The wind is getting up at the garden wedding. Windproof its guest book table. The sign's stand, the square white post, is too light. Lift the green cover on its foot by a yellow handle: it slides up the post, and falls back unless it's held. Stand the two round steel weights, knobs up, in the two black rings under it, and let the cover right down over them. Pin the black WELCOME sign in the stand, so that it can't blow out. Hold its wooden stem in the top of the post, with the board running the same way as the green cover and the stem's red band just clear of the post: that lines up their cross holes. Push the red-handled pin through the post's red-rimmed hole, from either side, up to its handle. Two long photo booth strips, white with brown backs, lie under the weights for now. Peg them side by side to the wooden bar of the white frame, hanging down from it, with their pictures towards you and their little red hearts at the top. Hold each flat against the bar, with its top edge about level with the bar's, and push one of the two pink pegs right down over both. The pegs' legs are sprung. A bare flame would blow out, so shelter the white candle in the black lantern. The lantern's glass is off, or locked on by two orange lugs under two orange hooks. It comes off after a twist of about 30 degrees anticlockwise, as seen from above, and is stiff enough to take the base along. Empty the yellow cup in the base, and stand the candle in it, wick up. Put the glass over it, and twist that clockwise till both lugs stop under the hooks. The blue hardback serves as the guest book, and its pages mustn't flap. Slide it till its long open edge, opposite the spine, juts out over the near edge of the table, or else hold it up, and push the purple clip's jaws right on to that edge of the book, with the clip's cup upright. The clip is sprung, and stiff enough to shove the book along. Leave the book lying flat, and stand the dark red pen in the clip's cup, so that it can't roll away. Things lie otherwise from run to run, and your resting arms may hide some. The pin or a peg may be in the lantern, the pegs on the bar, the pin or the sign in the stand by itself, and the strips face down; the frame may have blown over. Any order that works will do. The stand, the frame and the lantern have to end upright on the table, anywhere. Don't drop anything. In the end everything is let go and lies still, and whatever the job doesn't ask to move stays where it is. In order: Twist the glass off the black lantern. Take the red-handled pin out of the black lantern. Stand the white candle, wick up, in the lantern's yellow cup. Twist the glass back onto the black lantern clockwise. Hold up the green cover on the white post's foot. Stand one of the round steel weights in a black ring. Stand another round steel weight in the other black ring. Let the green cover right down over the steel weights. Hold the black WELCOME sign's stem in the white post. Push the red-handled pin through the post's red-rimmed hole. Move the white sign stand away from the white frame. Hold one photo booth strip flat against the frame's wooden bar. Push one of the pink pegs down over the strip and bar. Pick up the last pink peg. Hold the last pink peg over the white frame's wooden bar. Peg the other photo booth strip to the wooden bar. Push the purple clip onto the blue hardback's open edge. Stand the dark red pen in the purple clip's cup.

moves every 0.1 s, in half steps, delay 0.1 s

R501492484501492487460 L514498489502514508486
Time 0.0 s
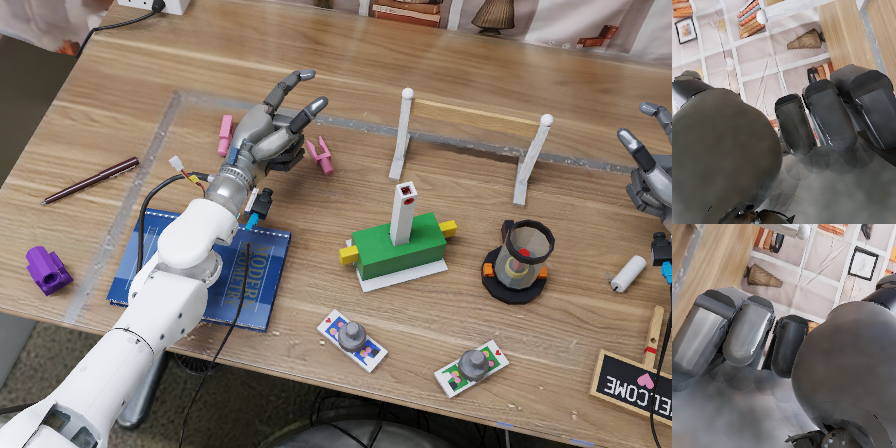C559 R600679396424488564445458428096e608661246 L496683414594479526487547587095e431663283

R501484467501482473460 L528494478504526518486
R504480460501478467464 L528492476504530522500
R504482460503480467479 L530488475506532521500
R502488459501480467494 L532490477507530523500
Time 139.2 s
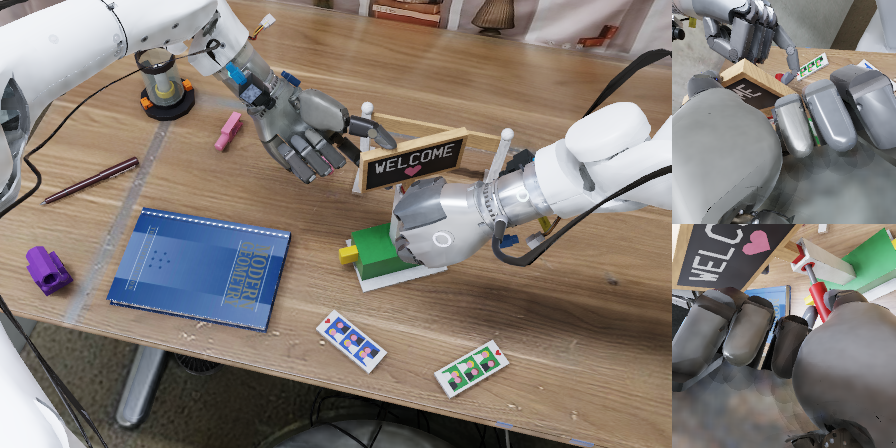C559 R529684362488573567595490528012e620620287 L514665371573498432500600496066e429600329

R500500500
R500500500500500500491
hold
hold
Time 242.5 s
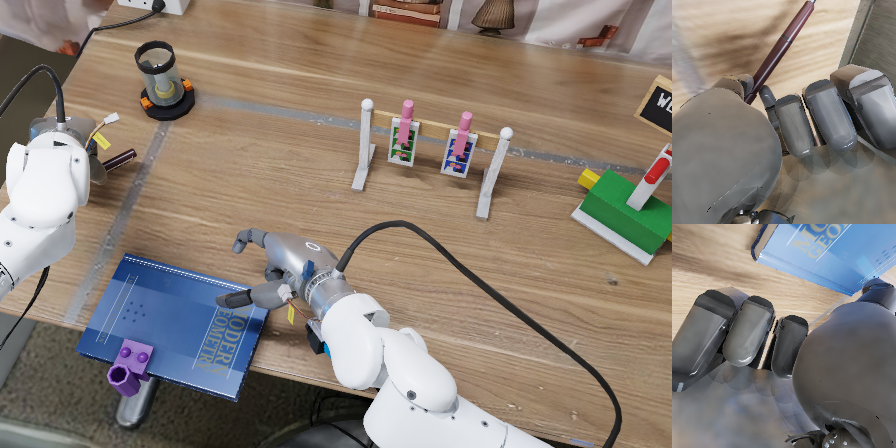C559 R468706354433574500482484403073e577667263 L406716406488599499446494584010e402635286

L504474448515500483493
L503476446515500483493
L505478444512502481493
L505478444512502481493
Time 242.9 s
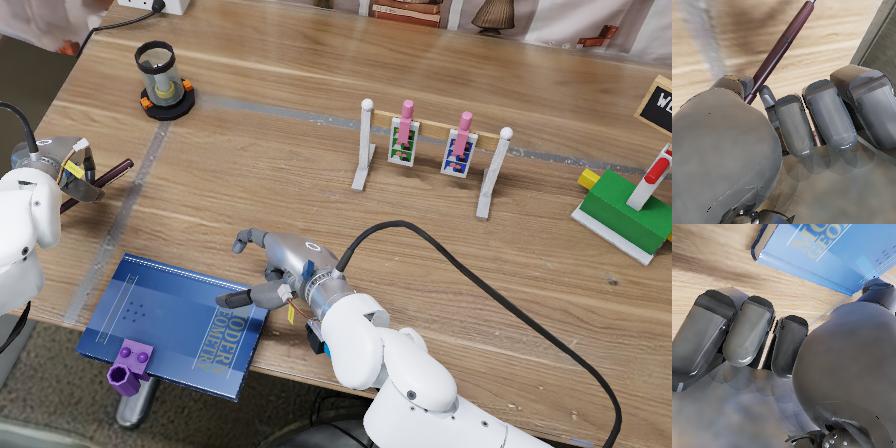C559 R468706354433574500482484403073e577667263 L408712396503600509445494583010e395631272

L505476446513500483493e488508415
L507478445512500481493e496518411
L509478445512498479493
L506474448512498479493
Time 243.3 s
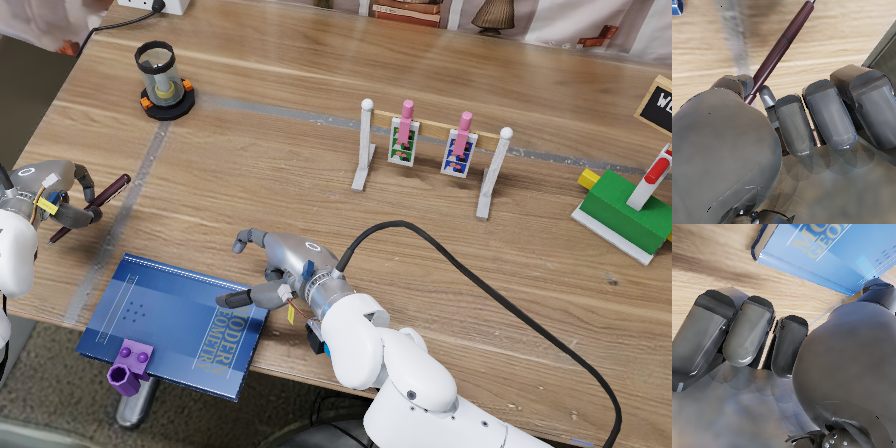C559 R468706354433574500482484403073e577667263 L411708385517597517445495584010e392631256

L508474449514500479493
L506474450514500481493
L506476448512498479493
L508474449514498479493
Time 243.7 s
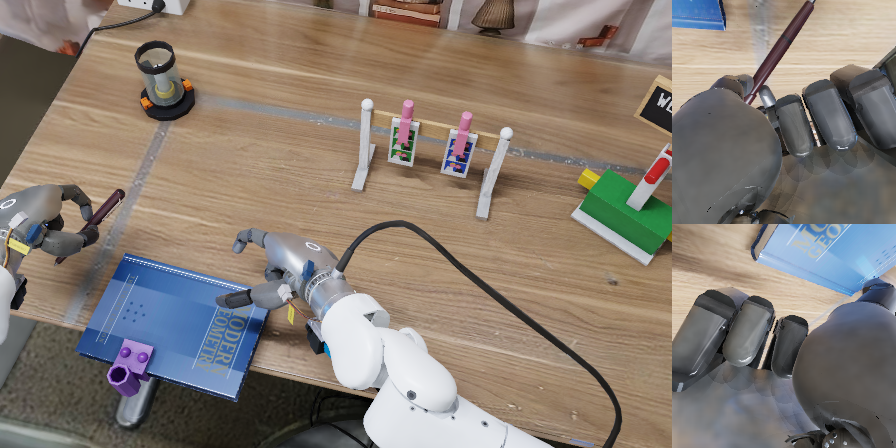C559 R468706354433574500482484403073e577667263 L414704375532591526445496583010e394632240

L506474450514500481493
L508476449512500481493
L506474450512498479493
L508474451514500479493
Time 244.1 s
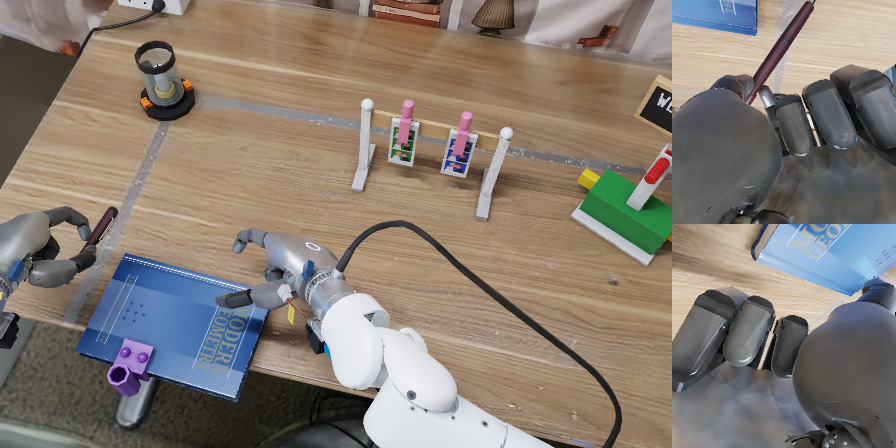C559 R468706354433574500482484403073e577667263 L417700364545583534444497583010e397633227

L506476452514500481493
L504478450512498481493
L506478450512498481493
L506478450512500481493
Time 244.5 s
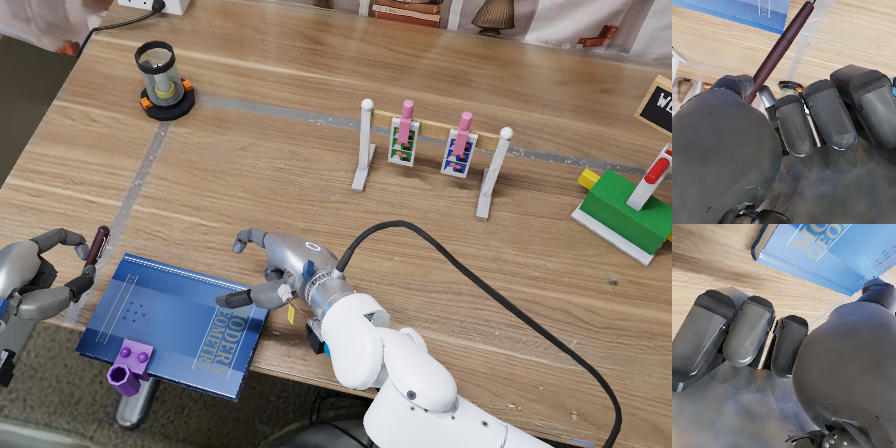C559 R468706354433574500482484403073e577667263 L420695354557571541444497583010e402632217

L506478450512500479493
L506480450512498479493
L508482449512498479493
L510482451512500479493
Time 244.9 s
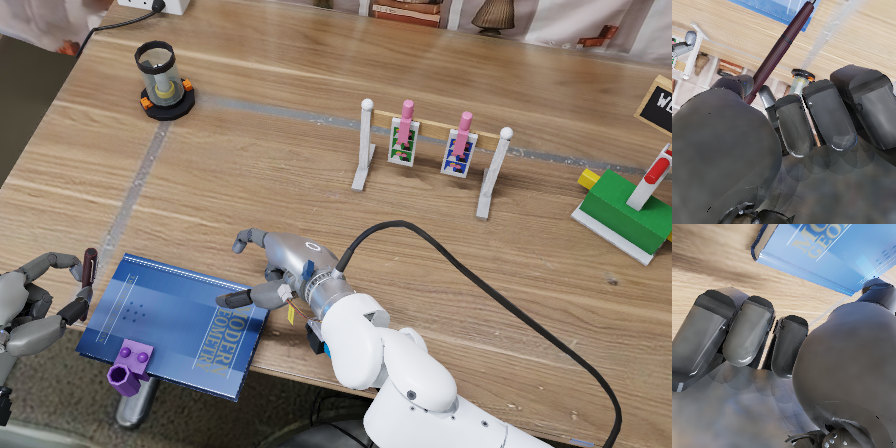C559 R468706354433574500482484403073e577667263 L423690344567557547444498583010e406632209

L510480451512500481493
L510480451512500481493
L510480451512500479493
L511480453512500479493
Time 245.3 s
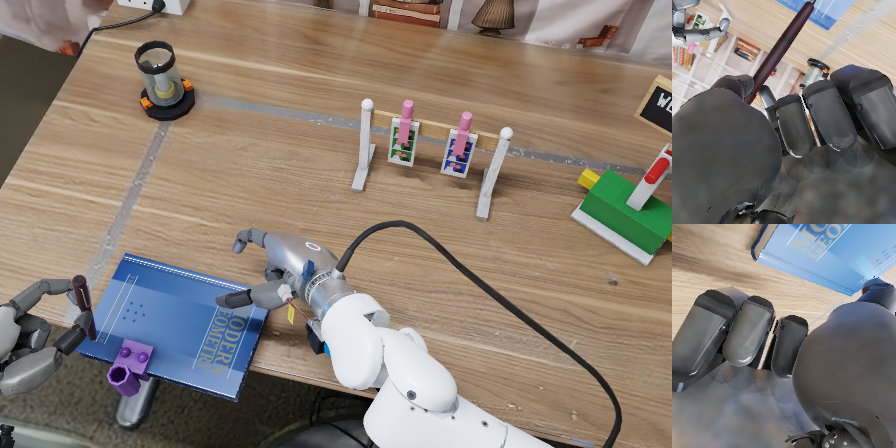C559 R468706354433574500482484403073e577667263 L425685334575542551444499583010e410632205

L506490472506498489493
L505494474504498491493
L506488472508500488493
L506490472508500488493
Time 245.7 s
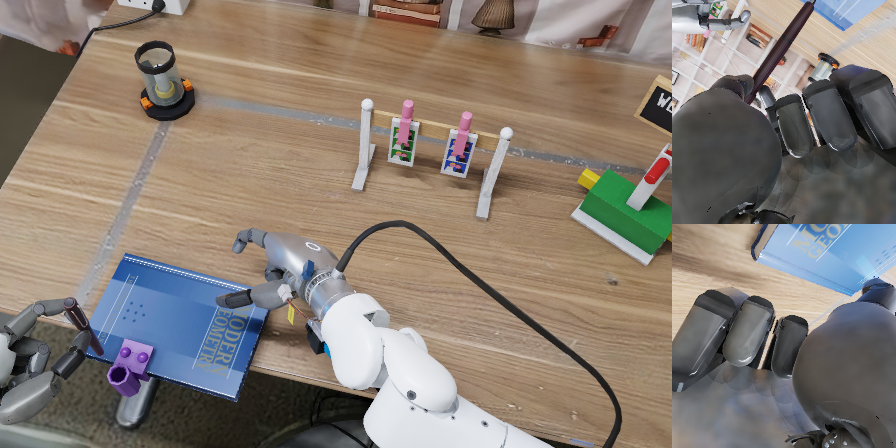C559 R468706354433574500482484403073e577667263 L427682327579532553444500583010e413632202

L503494485505500493493
L501504496
L500510500504500497493
L500512500
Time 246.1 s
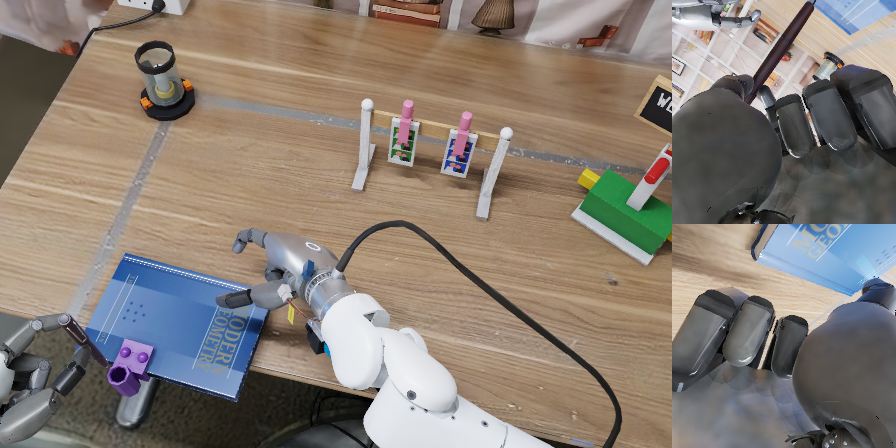C559 R468706354433574500482484403073e577667263 L428683323580526554444501583010e415634202

L500512502
L500512502504500497493
L500512502
L499508504
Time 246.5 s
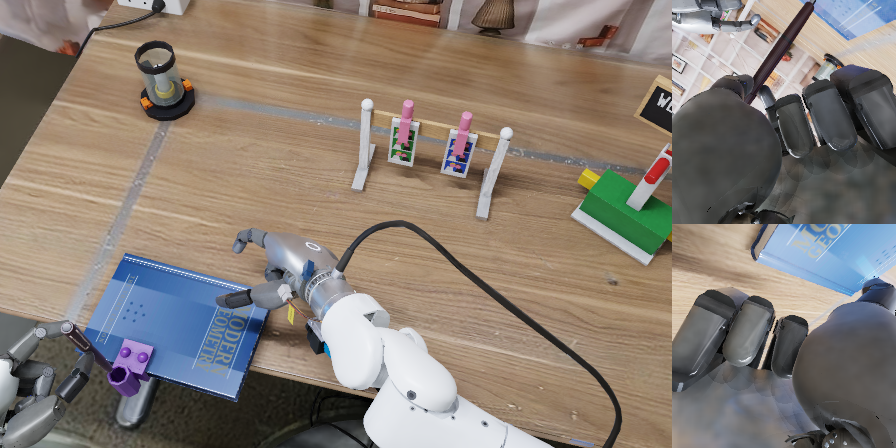C559 R468706354433574500482484403073e577667263 L428686322580524554444501583010e416637203

L499500506
L499498504
L501496504
L501496504
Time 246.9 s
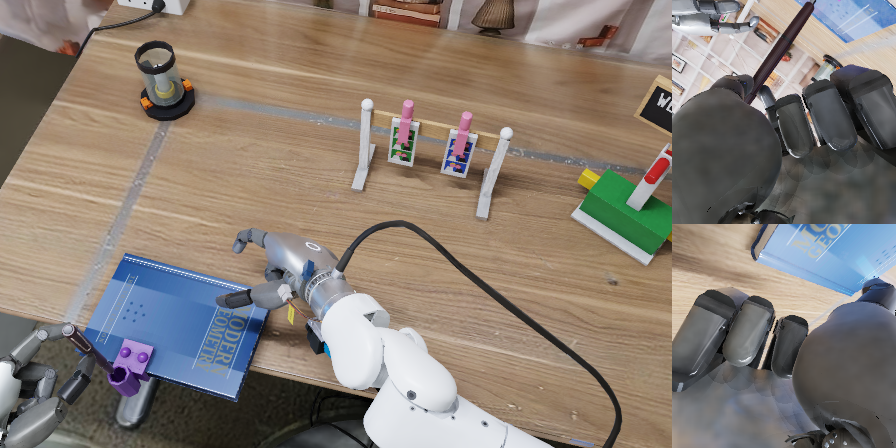C559 R468706354433574500482484403073e577667263 L428687322580524554444501583010e416638204

L499496504
L499498504
hold
hold
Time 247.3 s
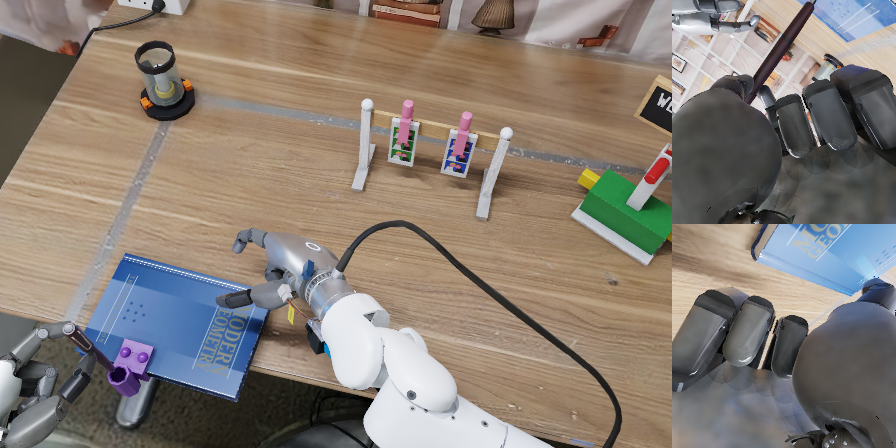C559 R468706354433574500482484403073e577667263 L428687323580524554444501583010e416638204

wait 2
L498506502496500499493
L499510504493500495493
L502514502491500496493
L506516499493502497493
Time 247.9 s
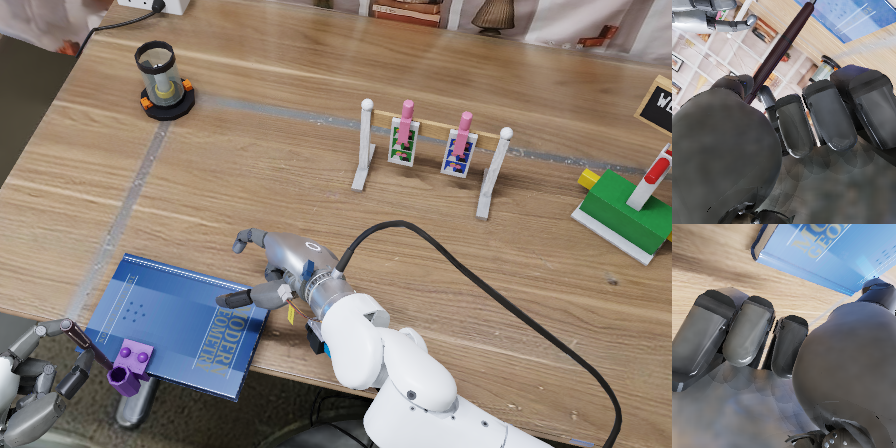C559 R468706354433574500482484403073e577667263 L427688324580524554443504582010e415638205

L504516497
L502518498
L504516499
L504516499
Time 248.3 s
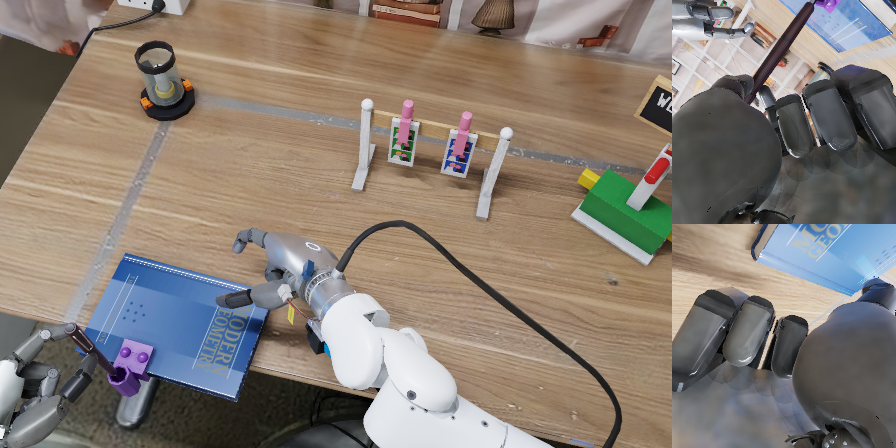C559 R468706354433574500482484403073e577667263 L428691323581525553444506583010e415638206

L502516500
L502516500
L504516499
L502516500
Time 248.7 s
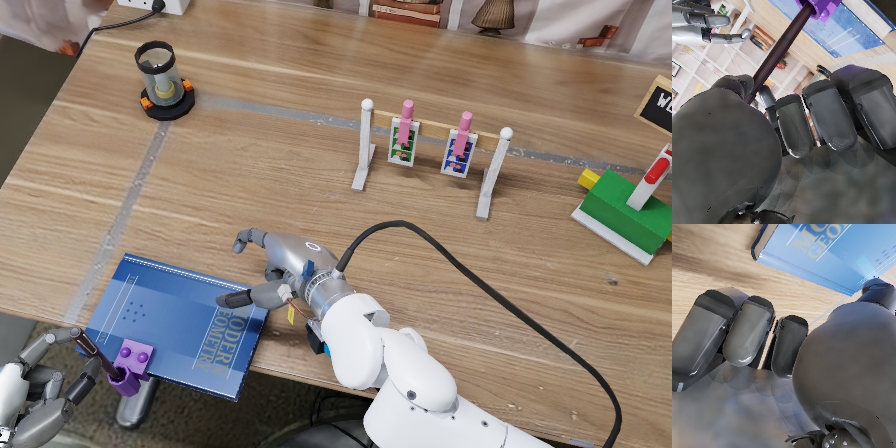C559 R468706354433574500482484403073e577667263 L428694323581525553444506583010e415641207

L502512500
L502512500
L502514500
L502516500
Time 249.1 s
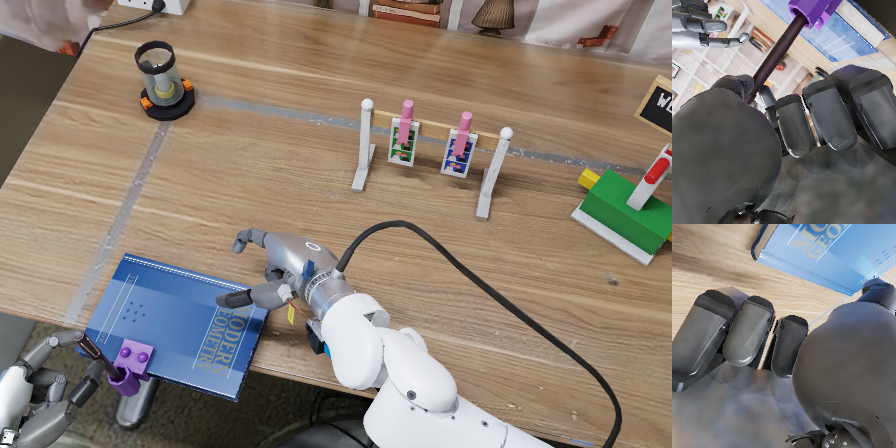C559 R468706354433574500482484403073e577667263 L428696323581525553444506583010e416643209

L502516502
L502516502
L504516499
L504516499
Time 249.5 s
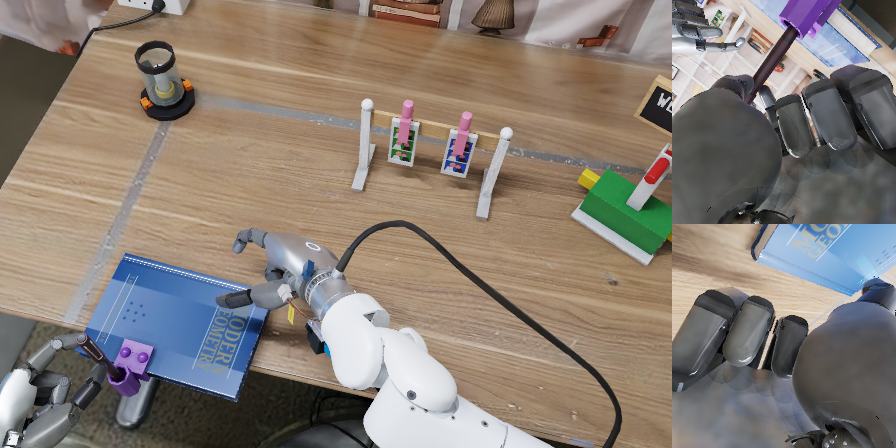C559 R468706354433574500482484403073e577667263 L428699324581525553444506583010e417645211

L502516500
L502514500
L502512500
L502506500
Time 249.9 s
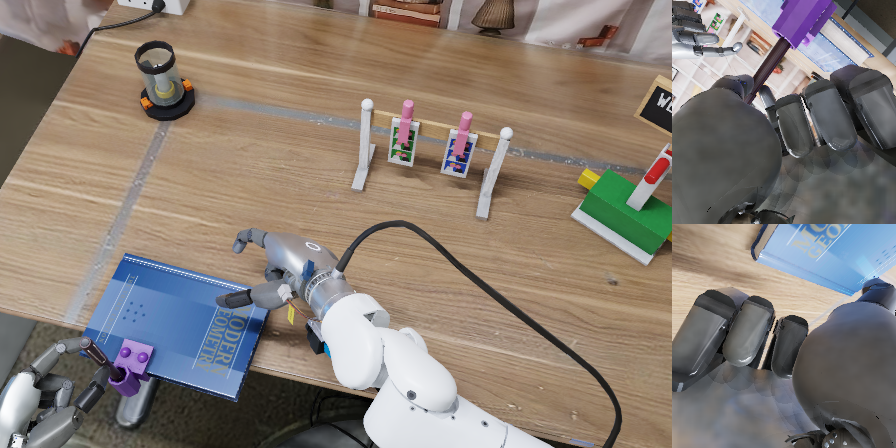C559 R468706354433574500482484403073e577667263 L428702324581525553444506583010e417647212

hold
hold
hold
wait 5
L500500500500500500540
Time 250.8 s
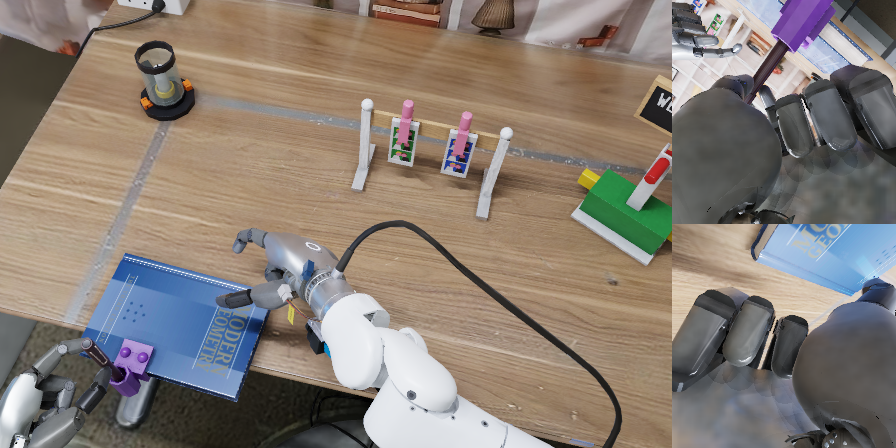C559 R468706354433574500482484403073e577667263 L428703324581524553444506583010e418647213

L500500500500500500540
L500500500500500500540
L500500500500500500522
L500500500500500500511
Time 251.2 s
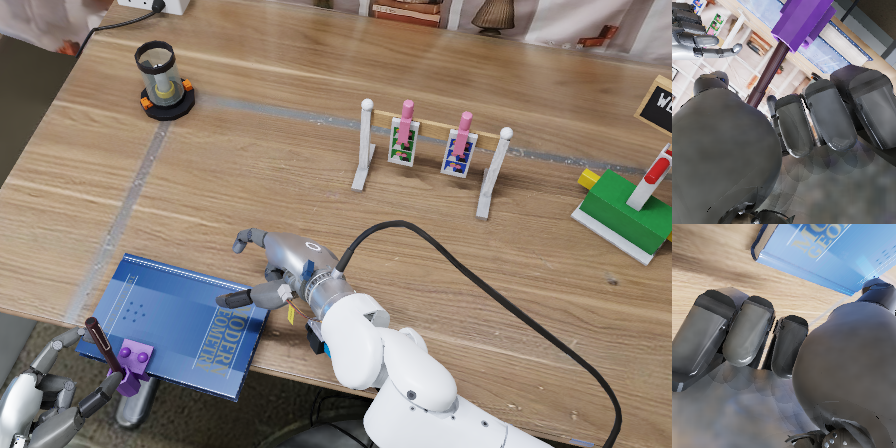C559 R468706354433574500482484403073e577667263 L428703324581524553444506583056e418647213

hold
hold
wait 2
R500480498504508511500 L483492489
R500460498509514525500 L467486478
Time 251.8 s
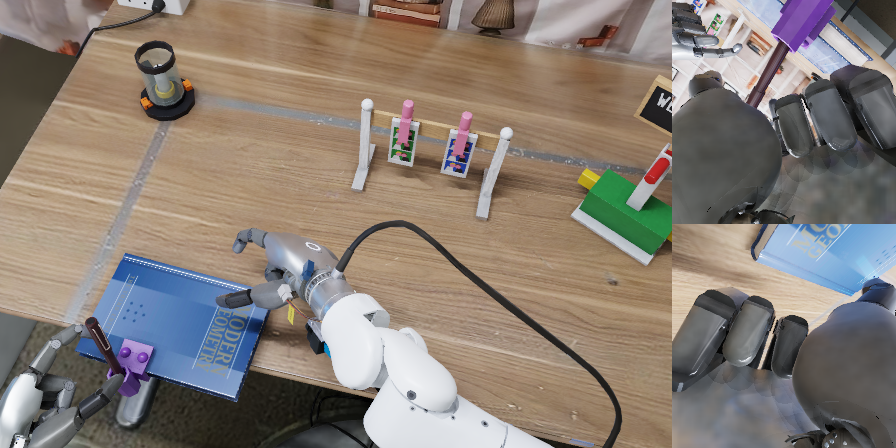C559 R468705355432573502481484403073e577668262 L428702323581524553444506583063e417647213

R501456494508516529500 L455484472
R507462494506518529500 L454484473
R503478495502512518500 L455480489
R503500493499504504500 L458476505
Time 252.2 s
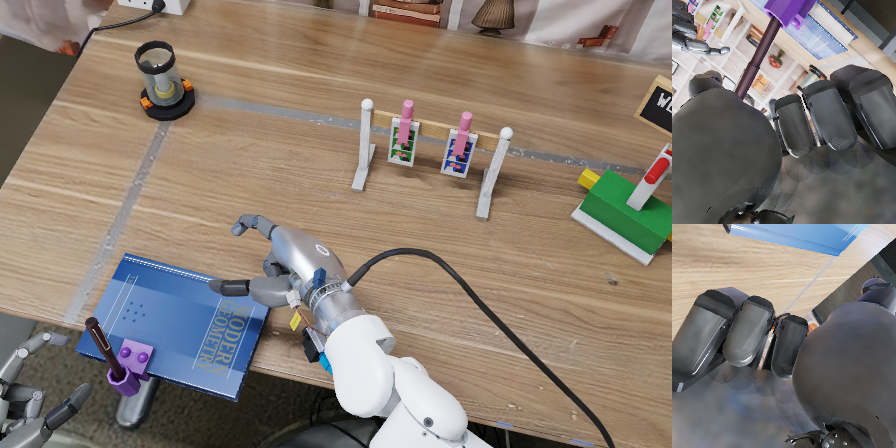C559 R468696355420559514473486405073e576671253 L419698319581523554444506582063e414644212

L461472510
L469478506
L474484503
L486492501
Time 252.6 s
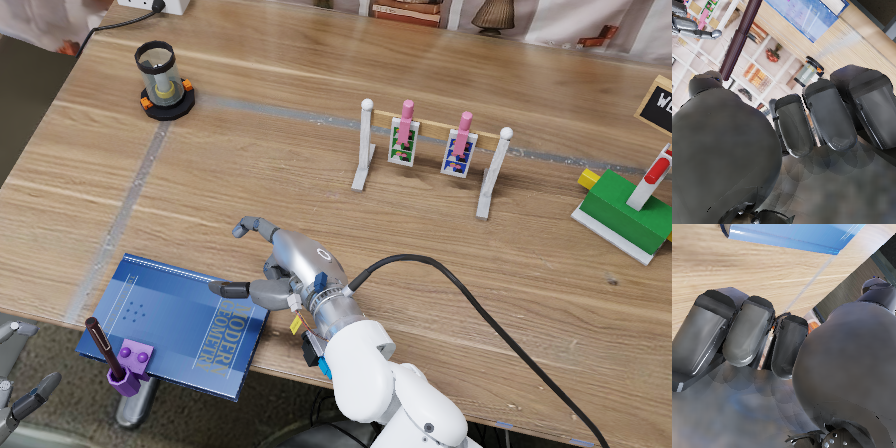C559 R468696354420558515473486405073e575671251 L412693321581523554444506583063e409640214

L488492500
L486492501
L486490501e502500498
L486492501e503502495
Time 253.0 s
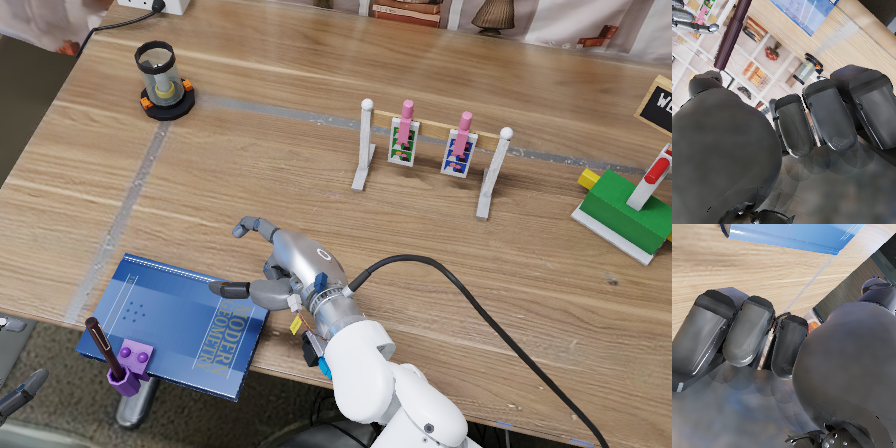C559 R468696354420558515472486405073e575672251 L410692321581524553444506583063e407638214

L484490503
L485490505
L488492502
L492498500
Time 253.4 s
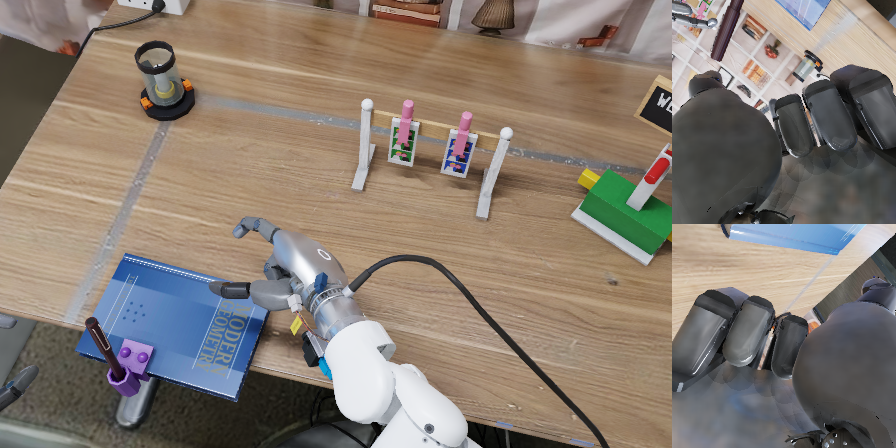C559 R468696354420558515472486405073e575672251 L407690322581524553444506583063e407638214

L498500498
hold
hold
hold
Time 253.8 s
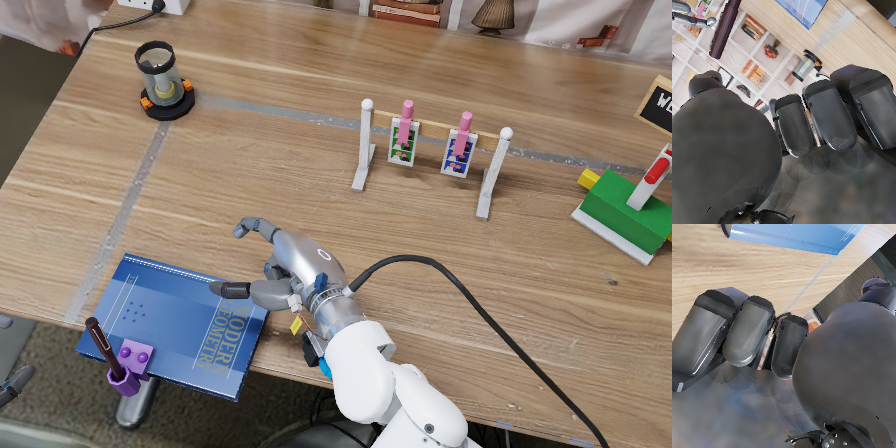C559 R468696354420558515472486405073e575672251 L406690322581524553444506583063e407638214

hold
hold
hold
hold
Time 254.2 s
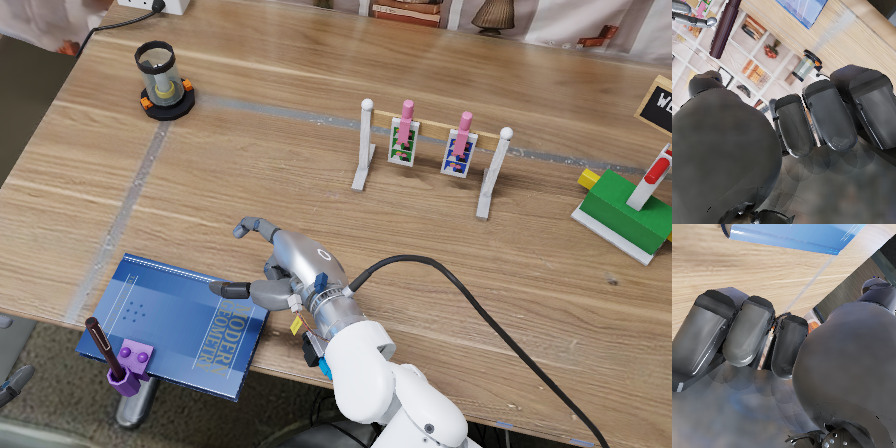C559 R468696354420558515472486405073e575672251 L406689322581524553444506583063e407638214

hold
hold
hold
hold
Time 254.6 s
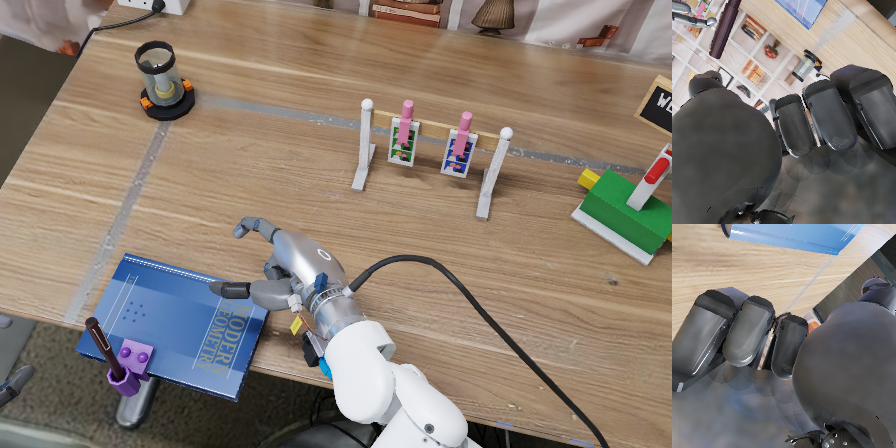C559 R468696354420558515472486405073e575672251 L406689322581524553444506583063e407638214

hold
hold
hold
hold
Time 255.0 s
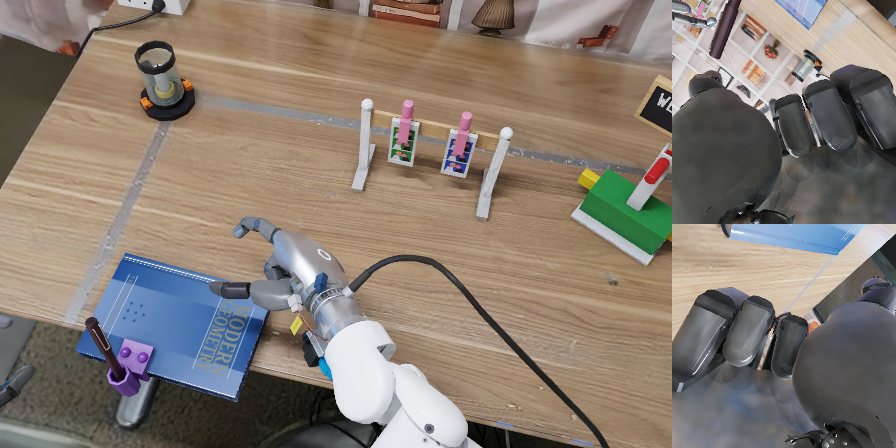C559 R468696354420558515472486405073e575672251 L406689322581524553444506583063e407638214

done
